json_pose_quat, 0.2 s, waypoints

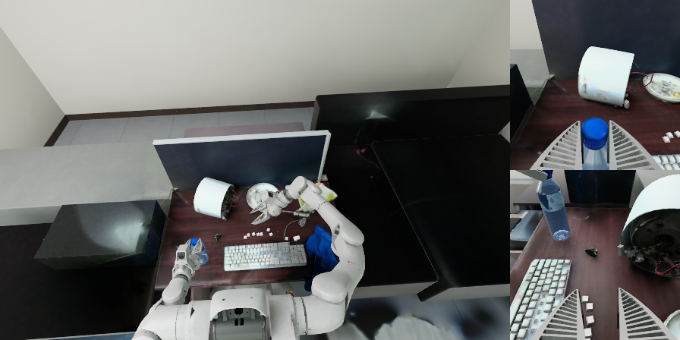R 544 -45 156, -6 71 -70, 100 8 0, 49. L 397 240 220, 86 -2 -51, -2 -100 1, 34. Camera -127 -43 1339, 65 -2 -76, -5 -100 -3
{"right": {"position": [0.544, -0.045, 0.156], "rotation": [0.282, -0.625, -0.679, -0.261], "gripper": 0.049}, "left": {"position": [0.397, 0.240, 0.220], "rotation": [0.009, 0.869, -0.008, 0.494], "gripper": 0.034}}

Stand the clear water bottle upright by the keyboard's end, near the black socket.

{"right": {"rotation": [0.282, -0.625, -0.680, -0.260], "gripper": 0.050}, "left": {"position": [0.391, 0.208, 0.222], "rotation": [0.018, 0.867, -0.031, 0.497], "gripper": 0.024}}
